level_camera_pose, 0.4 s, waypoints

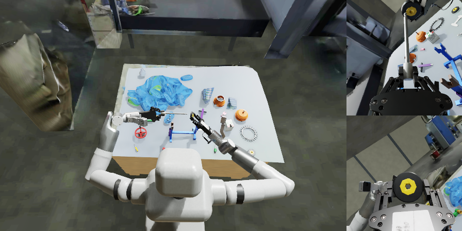R 123 901 529, -74 -37 57, 30 58 76, 51. L -60 923 569, 97 10 21, 7 75 -66, 16. Camera 1243, 1 86 51, 100 -1 0
R531725382426463557530558576051 L485731392597510521507575434016

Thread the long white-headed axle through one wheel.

R530723384430459558527560576040 L486731393597512521504578437000
